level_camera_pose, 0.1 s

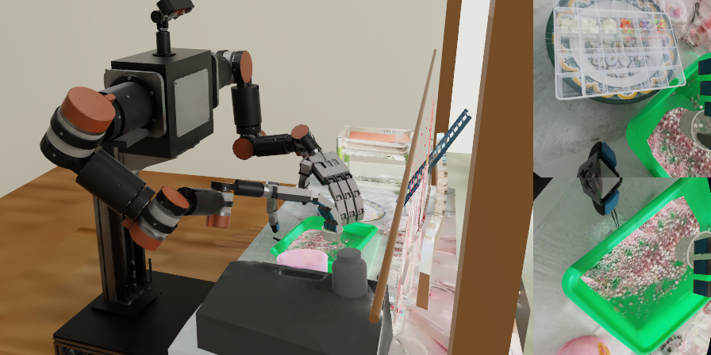R 83 813 1757, -6 97 -22, -97 -1 24, 132, tips -101 -38 148, -158 -193 132, -129 -211 130, -100 -229 128. L 183 799 1919, -4 97 24, 82 17 -55, 145, tips -104 36 147, -160 209 124, -127 221 126, -95 235 127. Camera 868, 0 34 94, 100 0 0
R521703689494597478403499524132t500500500i500500500m500500500r500500500 L546700730496597524582517445145t500500500i500500500m500500500r500500500

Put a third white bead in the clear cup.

R520699688492597478403498524134 L546700730496597524582517445144t499500500i500499501
